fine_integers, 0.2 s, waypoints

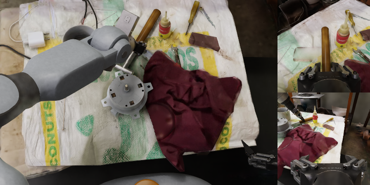R 304 -314 113, 78 25 -57, 30 -95 0, 102. L 649 -32 20, 41 -29 -87, -58 -81 0, 33. Camera 102 32 1175, 32 -4 -95, -12 -99 0
30444,-31434,11322,-26357,-4113,-13742,10180,64907,-3214,2042,27508,-8850,7359,3336

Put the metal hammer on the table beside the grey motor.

30444,-31433,11322,-26357,-4113,-13742,10180,65388,-3512,2290,27483,-8723,7409,0
